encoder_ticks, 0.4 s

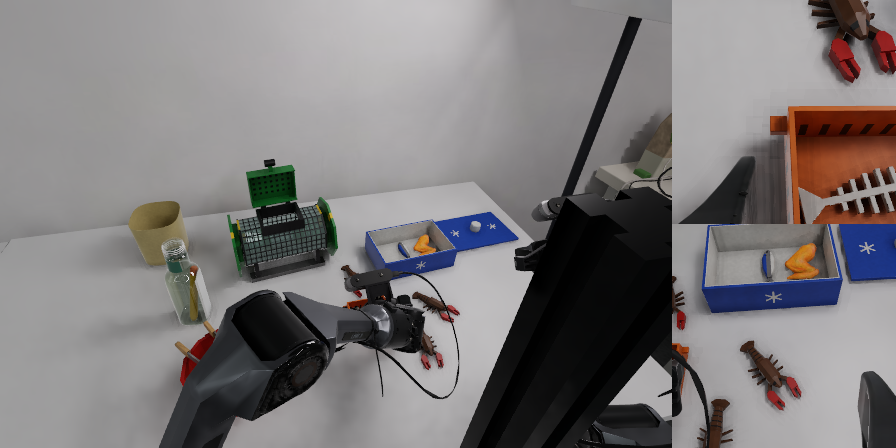R joints -13 39 -37 19 41 -21, 237 -292 242, 79 2 -61, 2 -100 0, 17. L joints -64 125 -80 66 47 -112, 340 -61 37, 73 0 -69, 1 -100 1, 99. Camera -143 116 650, 78 -18 -60, -22 -98 0
1897,2493,1623,2270,2519,1814,17,1316,3466,1139,2795,2580,773,99

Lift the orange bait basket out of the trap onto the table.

1897,2493,1623,2270,2519,1814,17,1315,3448,1127,2772,2599,803,100
